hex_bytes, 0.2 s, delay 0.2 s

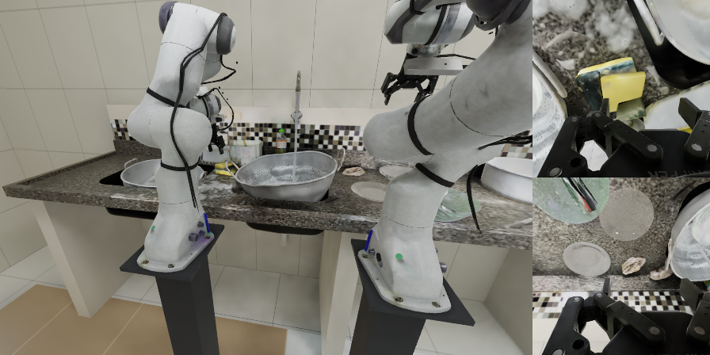R 460 55 813, 8 89 45, -98 -1 18, 88. L -274 334 1204, 14 98 14, -78 2 62, 88. Camera 628, 0 37 93, 100 0 0

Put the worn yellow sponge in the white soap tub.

80080080080080080000080F7F07FE80A7F27E6000
